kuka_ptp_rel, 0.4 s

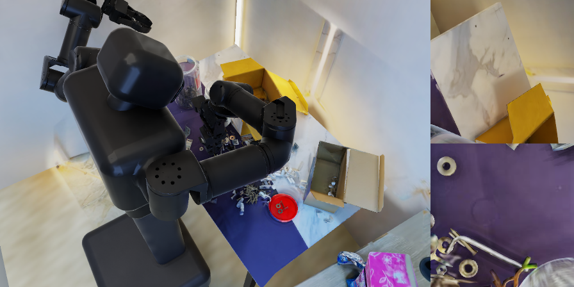R joints -88 -5 104 -100 -115 71 -32, 264 52 14, 0 4 -100, 100 -7 0, 6. L joints 26 34 73 -123 4 50 -97, 261 539 247, 69 -42 -59, -49 -87 3, 26. Camera -70 -553 1097, 27 48 -83, 86 -51 -1

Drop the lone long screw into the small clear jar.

R: PTP_REL {A1 -1.24, A2 -0.28, A3 -0.47, A4 -0.77, A5 -2.20, A6 0.19, A7 -0.80}
R: GRIP(0.3)
L: GRIP(25.8)
